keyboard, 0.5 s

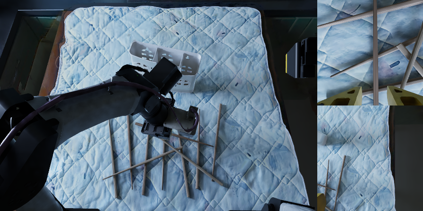R 301 387 274, -2 88 47, 100 2 1, 94. L 20 643 243, 36 93 -4, -29 7 -96, 24. Camera 698, -2 90 44, 100 2 0

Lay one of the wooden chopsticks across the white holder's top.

L> f29 s1 k3 j3 x1
